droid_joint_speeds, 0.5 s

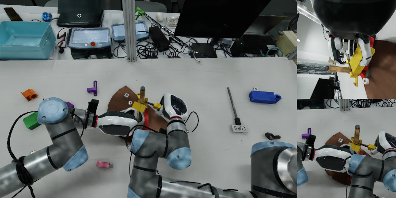R joints 21 -39 81 -261 -38 -36, 568 -145 105, 35 62 -70, 87 -50 -1, 24, tips -29 116 187, -30 154 189, -52 159 185, -19 106 114, -62 116 85. L joints -35 -128 -93 12 123 196, 519 -13 121, 45 -23 -86, 46 89 0, 64, tips -66 -92 182, -64 -174 186, -84 -159 173, -37 -102 119, -79 -117 77. Camera 186 -29 844, 50 -7 -86, -6 -100 5

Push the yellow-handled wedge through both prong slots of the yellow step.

[0.03, 0.02, -0.01, 0.01, -0.08, -0.02, 1.00, 0.000, 0.000, 0.000, 0.000, 0.000, 0.000, 0.000, 0.000, 0.000, 0.000, 0.000, 0.000, 0.000, 0.000, 0.000, 0.00, 0.00, 0.00, 0.00, 0.00, 0.00, 0.84, 0.000, 0.000, 0.000, 0.000, 0.000, 0.000, 0.000, 0.000, 0.000, 0.000, 0.000, 0.000, 0.000, 0.000, 0.000]
